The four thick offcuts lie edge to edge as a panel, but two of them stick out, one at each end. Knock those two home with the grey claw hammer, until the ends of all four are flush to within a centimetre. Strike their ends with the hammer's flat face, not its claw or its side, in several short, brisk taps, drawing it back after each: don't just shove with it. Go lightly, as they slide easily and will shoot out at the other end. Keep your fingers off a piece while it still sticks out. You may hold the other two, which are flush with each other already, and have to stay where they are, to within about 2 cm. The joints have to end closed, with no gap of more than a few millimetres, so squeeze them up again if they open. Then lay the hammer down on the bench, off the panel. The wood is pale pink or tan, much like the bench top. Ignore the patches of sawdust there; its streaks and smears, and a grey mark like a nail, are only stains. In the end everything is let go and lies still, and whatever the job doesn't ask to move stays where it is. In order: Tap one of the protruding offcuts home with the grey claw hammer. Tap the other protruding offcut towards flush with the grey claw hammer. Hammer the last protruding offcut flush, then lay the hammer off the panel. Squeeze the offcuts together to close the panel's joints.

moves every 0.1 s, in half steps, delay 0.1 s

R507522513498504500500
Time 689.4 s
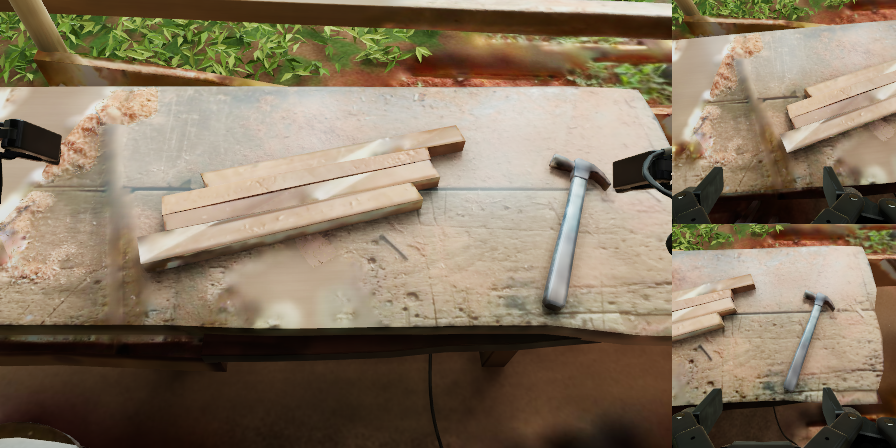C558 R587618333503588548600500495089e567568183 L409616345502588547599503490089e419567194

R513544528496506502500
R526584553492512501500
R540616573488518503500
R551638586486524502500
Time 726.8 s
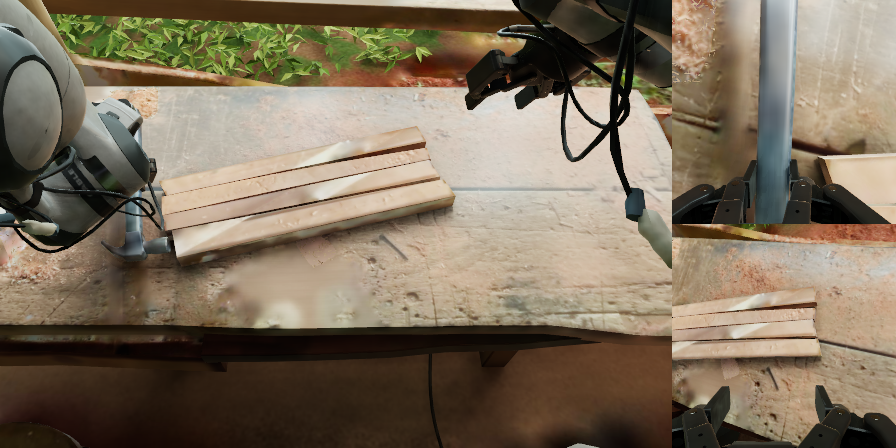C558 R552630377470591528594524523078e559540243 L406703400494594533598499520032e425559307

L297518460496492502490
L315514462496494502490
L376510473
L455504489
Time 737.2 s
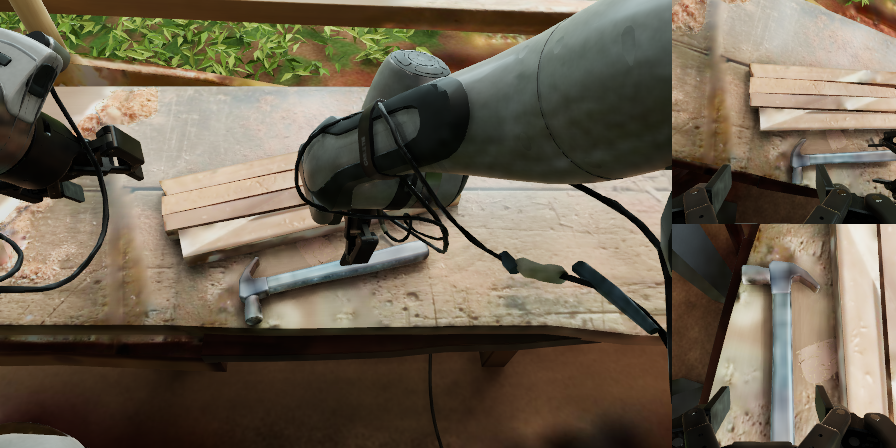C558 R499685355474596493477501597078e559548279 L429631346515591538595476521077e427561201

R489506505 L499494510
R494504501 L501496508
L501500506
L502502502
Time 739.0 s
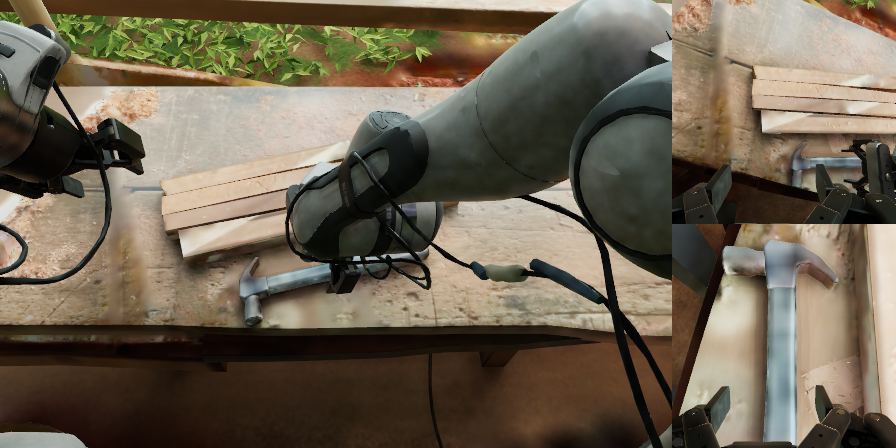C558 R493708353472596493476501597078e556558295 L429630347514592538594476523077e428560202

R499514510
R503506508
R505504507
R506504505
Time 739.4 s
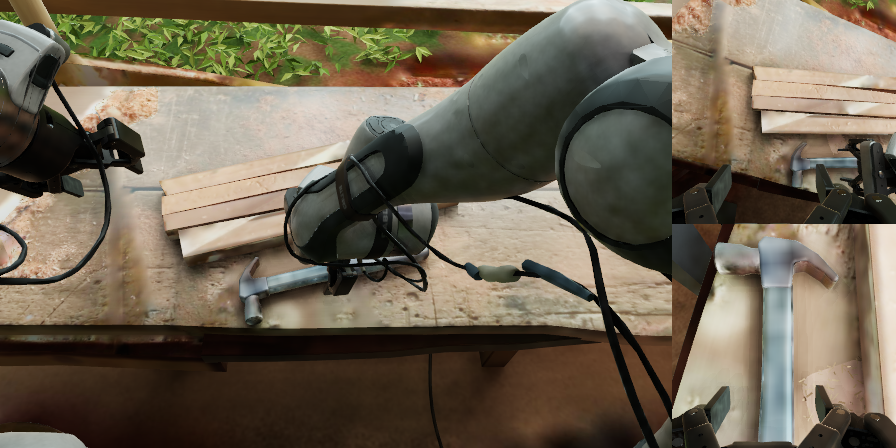C558 R492709354472596493476500597078e556559297 L429630347514591538594476523077e428560202

R506504505
R504504502
hold
hold
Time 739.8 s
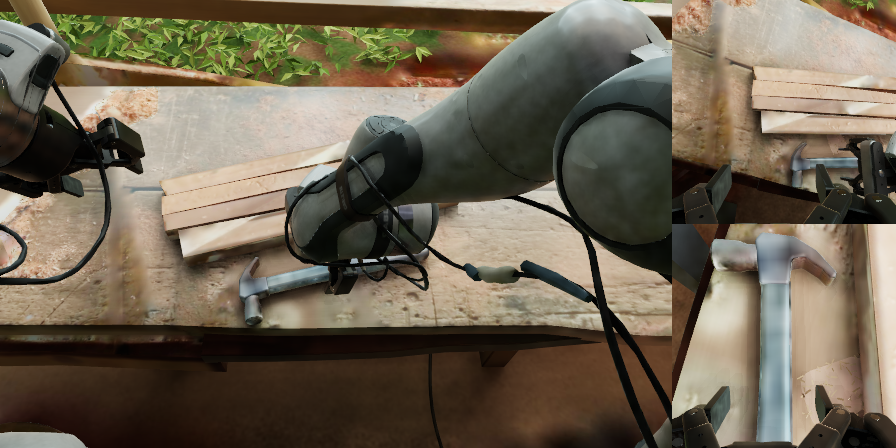C558 R493709354473596493476501597078e555559297 L429630347514591538594476523077e428560202

hold
hold
hold
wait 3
R500500500500500500460
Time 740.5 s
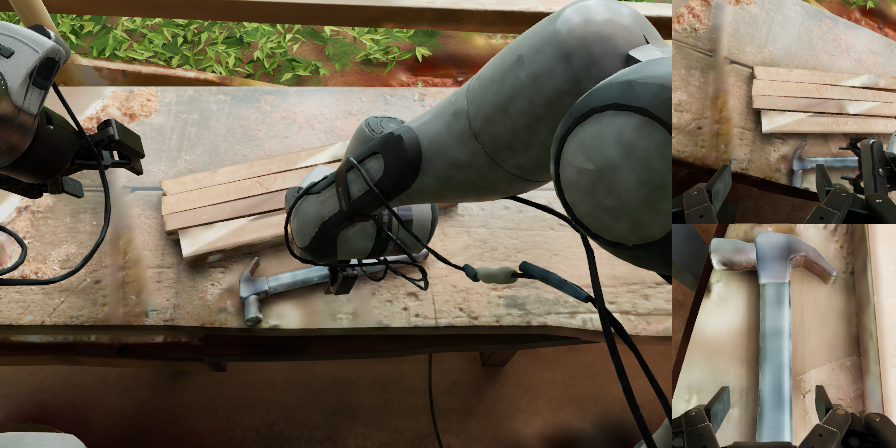C558 R493709354473596493477501597078e555559297 L429630347514592538595476523077e428560202

R500500500500500500460
R500500500500500500460
R500500500500500500460
R500500500500500500460
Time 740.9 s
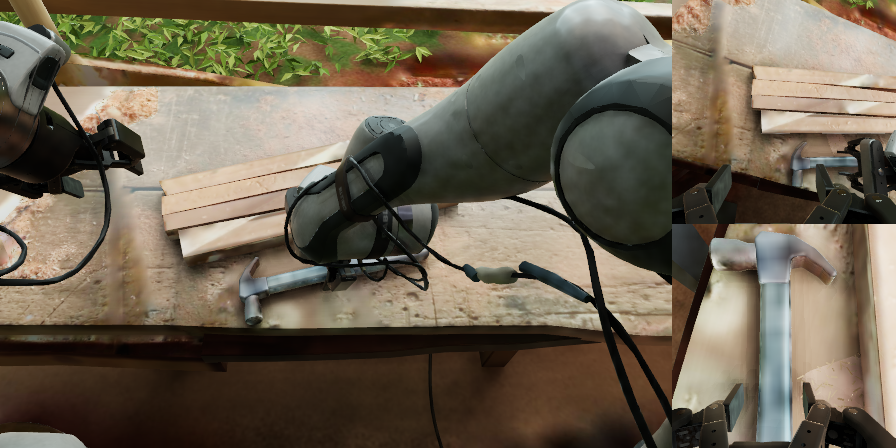C558 R493709354473596493477501597043e555559297 L429630347514591538595476522077e428560202

R500500500500500500460
R500500500500500500462
R500500498500498500469
R500500498500498500469
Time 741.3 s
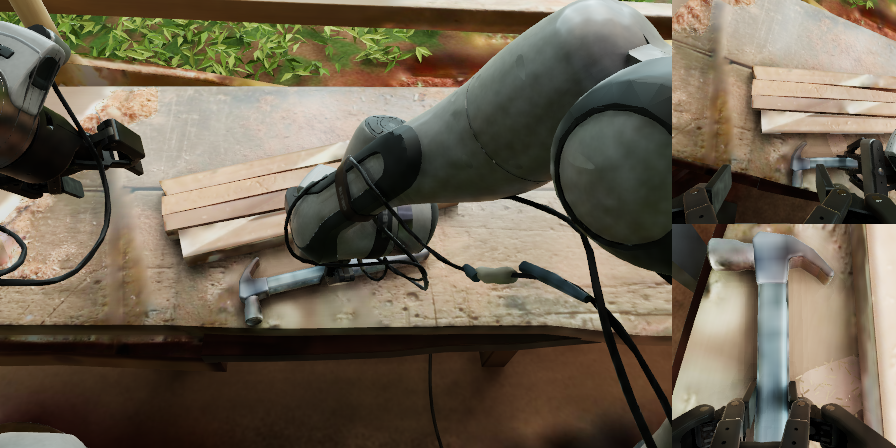C558 R493709354473596493477500597032e555559297 L429630347514591538595476522077e428561202

R500500498500498500469
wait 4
R500470498
R502442498
R514390500
R526340505500502500490
R573336516498528496490
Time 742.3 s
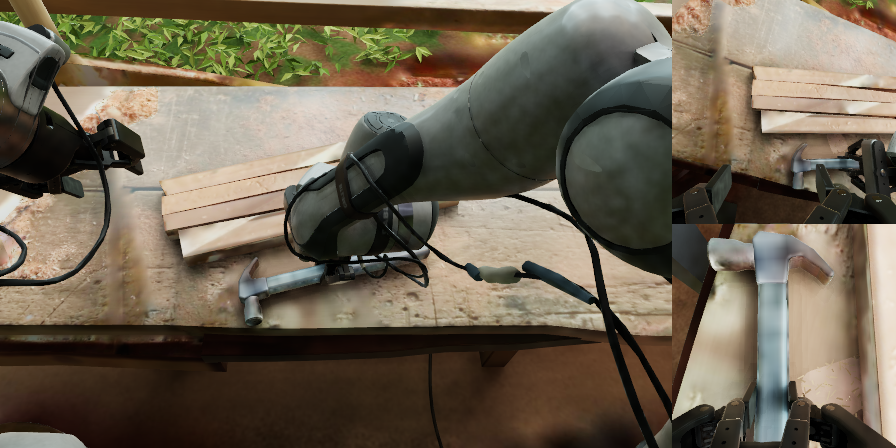C558 R493704354474596492475502597032e557556293 L429630347514591538595476522077e428561202

R618354523497554490490
R659396521495572487490
R679430515492580485490
R686450514491582487490
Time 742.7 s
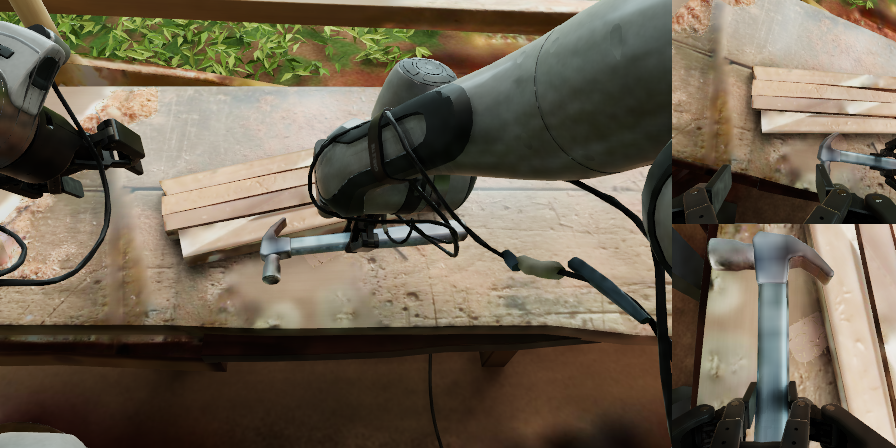C558 R515688361479598497508504600032e561548280 L429630347514591538595476522077e428561202

R681456515491582487490
R679454521491580487490
R675450523492580485490
R672448525492580485490
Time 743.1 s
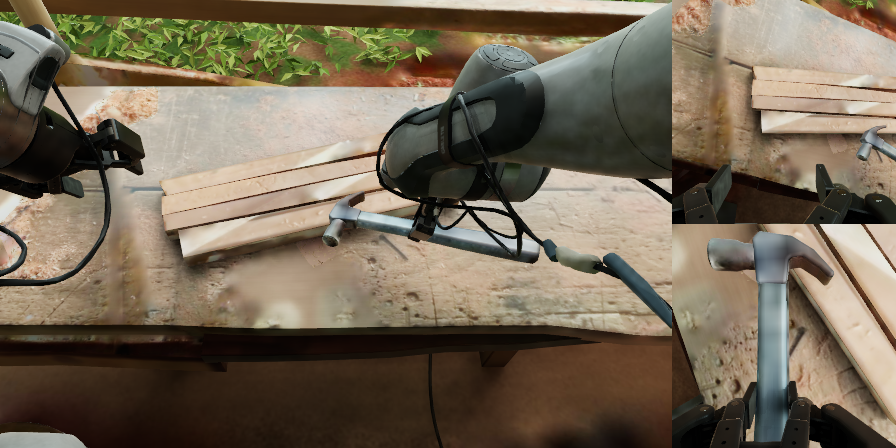C558 R540687364485599499542507590032e566546276 L429630347514591538595476522077e428561202

R672448527494580485490
R670448528493580487490
R670448532493580487490
R669448536493580487490
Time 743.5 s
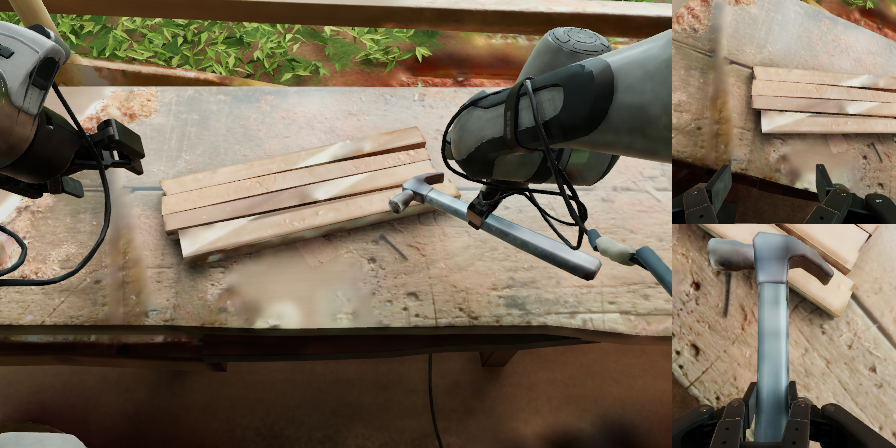C558 R567685368493600500574505567032e570545275 L429630347514591538595476522077e428561202

R669450538493582487490
R653486539493574489490
R637522539493568489490
R587562529495546493490
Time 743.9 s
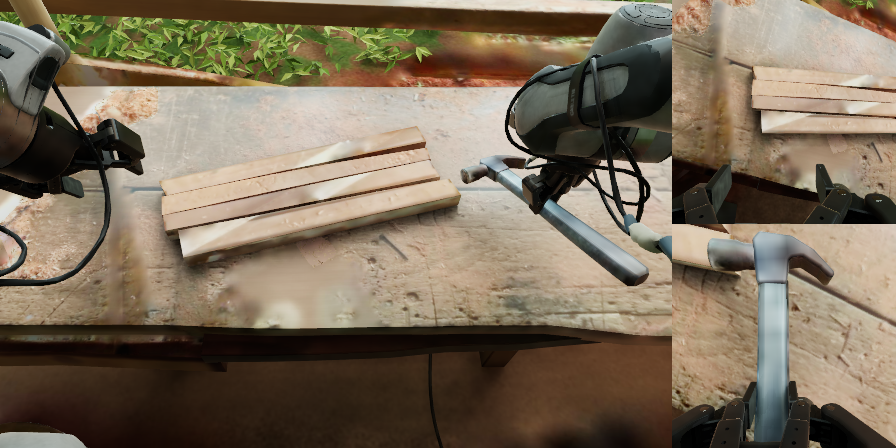C558 R594684372501600498595500532032e575548280 L429630347514591538595476522077e428561202

R544586523496528498490
R512570523500514500490
R500542522502508500490
R499506524504506500490
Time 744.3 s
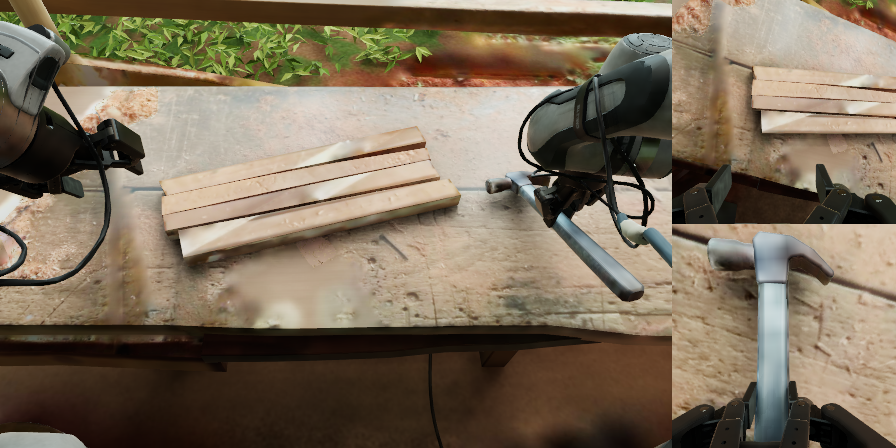C558 R597697372501600495597500525032e578552288 L429630347514591538595476522077e428561202

R499482524504504500490
R500474520504504500490
R498474518
R499474514
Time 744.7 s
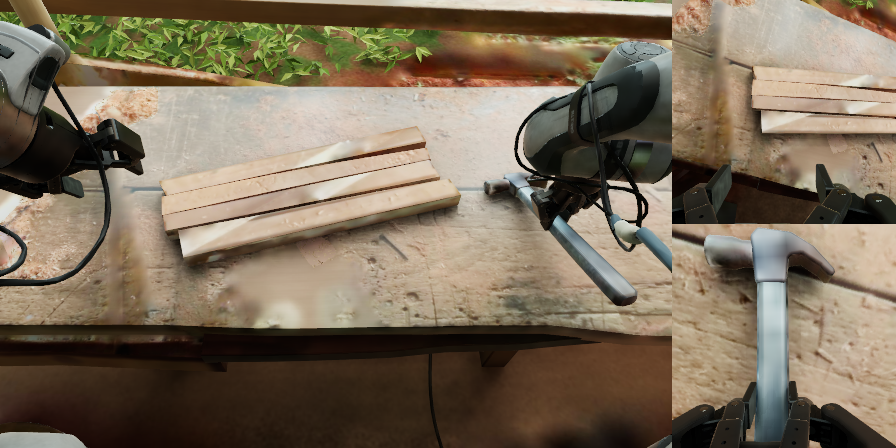C558 R597698373501600495597500525032e578554290 L429630347514591538595476522077e428561202

R499476514
R499478510
R498480504
R498484498
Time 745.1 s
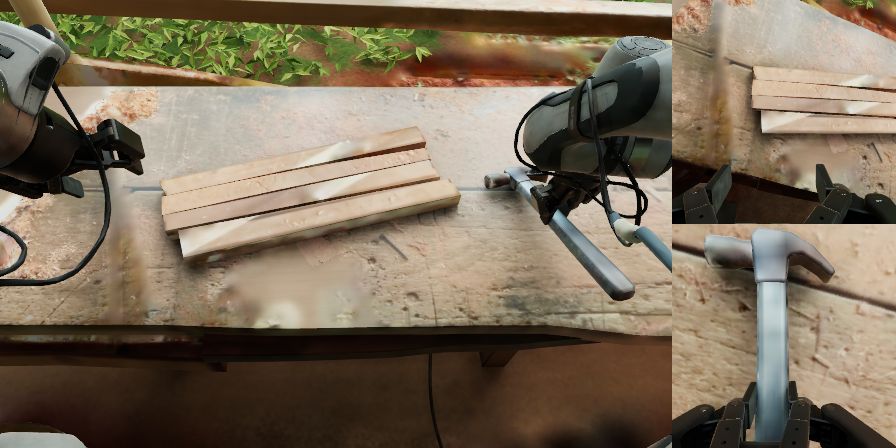C558 R597697376502600497597499524032e578553290 L429630347514591538595476522077e428561202

R499488494
R501494492
R501498494
R501502494
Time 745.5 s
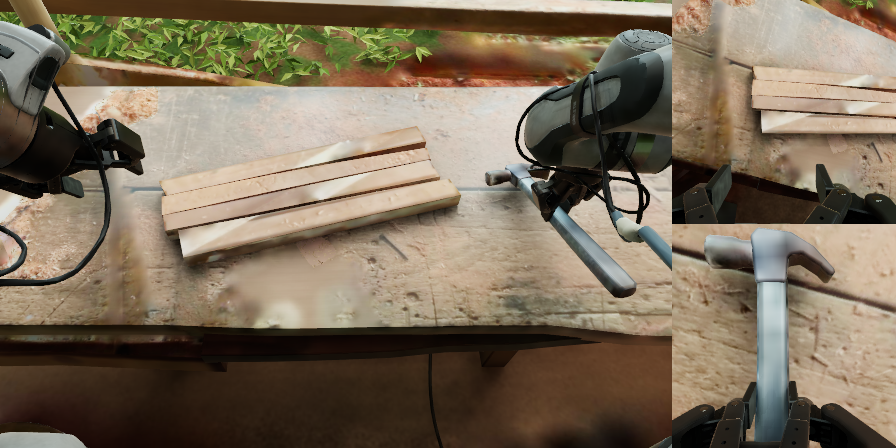C558 R597695375501600496597500523032e578553289 L429630347514591538595476522077e428561202

R498502496
R496502496
R496502498
R498502498
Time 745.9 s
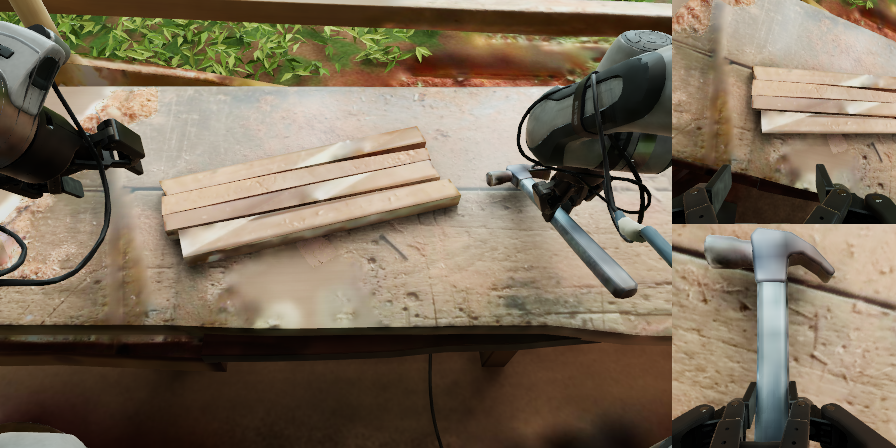C558 R597695375501600496597500523032e578553289 L429630347514591538595476522077e428561202

hold
hold
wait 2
R400510477
R300522452
